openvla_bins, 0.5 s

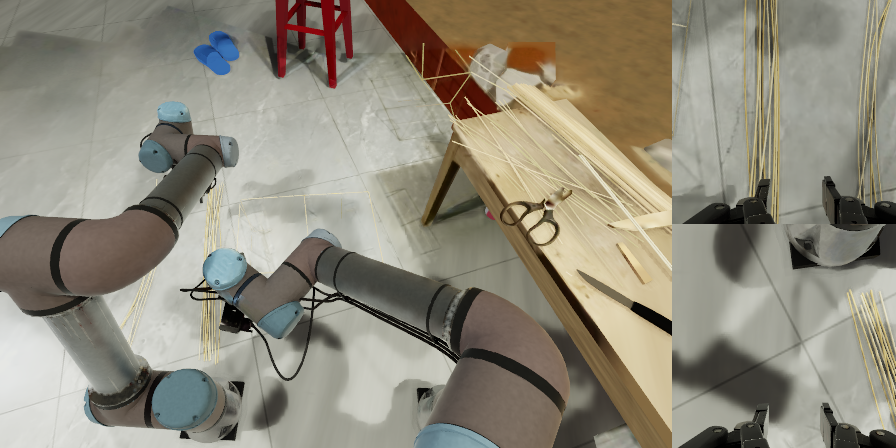R -212 214 899, -3 44 90, -98 -19 5, 45. L -457 -80 1110, -15 66 74, -97 4 -23, 45. Camera 1043, 0 -56 -83

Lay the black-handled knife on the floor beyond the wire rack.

226 109 78 102 168 165 131 128 128 128 128 128 128 131
